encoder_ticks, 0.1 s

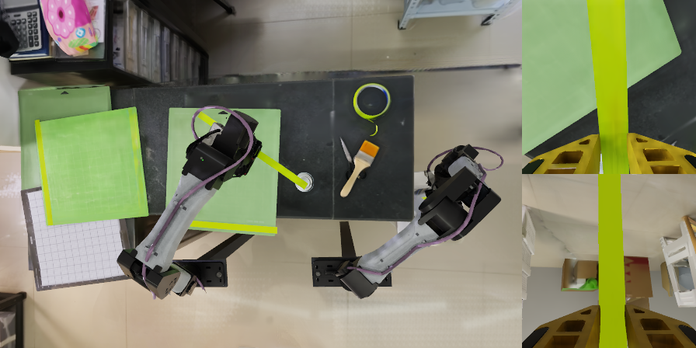R joints -48 157 86 -46 39 -50, 130 -528 -169, -70 -15 -70, 20 -98 1, 16. L joints -34 113 101 -68 1 -88, 344 -4 142, 14 -11 -98, 80 -57 18, 17. Camera 289 -211 1055, -1 20 -98, -6 -98 -20
1502,3836,3029,1526,2487,1482,16,1664,3330,3200,1269,2056,1041,17

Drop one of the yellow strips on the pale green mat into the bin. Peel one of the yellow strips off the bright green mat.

1494,3910,3041,1583,2492,1475,42,1664,3330,3194,1272,2057,1041,13
